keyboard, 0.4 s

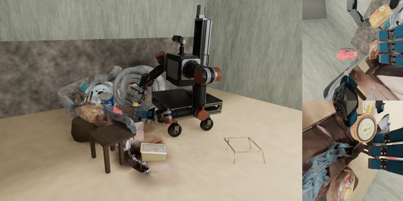R -152 670 1769, -34 92 -19, 74 39 54, 45, tips -99 -59 140, -111 -128 142, -75 -130 133, -49 -146 130. L -113 741 1614, -88 -37 -29, -34 9 94, 87, tips -102 52 143, -126 157 144, -96 170 143, -65 182 140. Camera 1035, 0 34 94, 100 0 0

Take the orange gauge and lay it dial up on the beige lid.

R> x1 L> a18 f1 w10 k1 j1 z2
